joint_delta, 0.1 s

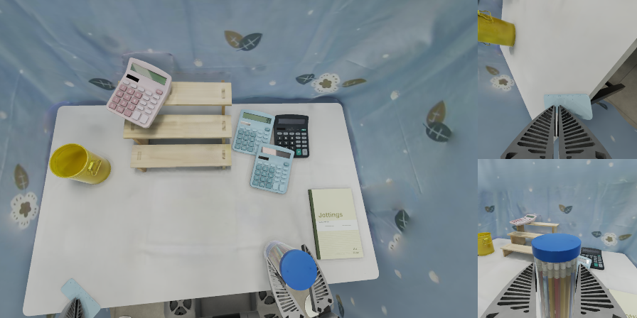R joints -126 2 -3 -136 -7 15 10, 299 -139 188, 94 21 -26, 22 -98 0, 76. L joints 116 21 11 -135 59 53 -2, 201 395 16, 60 44 -67, -54 -39 -75, 4. Camera 393 -4 663, 27 -9 -96, -7 -99 8

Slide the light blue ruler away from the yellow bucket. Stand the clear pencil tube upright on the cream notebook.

R511511515509516502489494 L516493496501487491509501
